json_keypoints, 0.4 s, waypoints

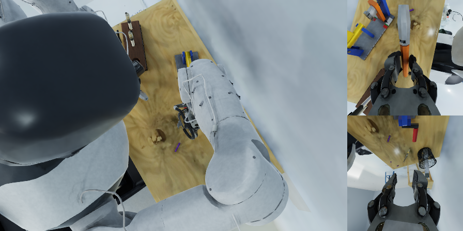R 298 -118 211, -9 -31 -95, 93 -37 3, 42. L 197 120 89, 18 -70 -70, -97 -24 -1, 18. Camera 155 -197 1359, 8 14 -99, 86 -51 0
{"right": {"points": [309.3, -81.1, 325.0, 269.8, -106.7, 210.4, 326.8, -129.5, 212.4]}, "left": {"points": [175.7, 203.2, 172.2, 178.3, 115.1, 88.5, 215.2, 124.1, 88.8]}}

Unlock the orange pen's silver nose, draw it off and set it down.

{"right": {"points": [262.0, -23.3, 352.4, 230.5, -18.8, 232.6, 285.7, -47.5, 233.1]}, "left": {"points": [195.1, 164.3, 145.9, 214.1, 52.6, 105.2, 233.5, 57.6, 105.4]}}
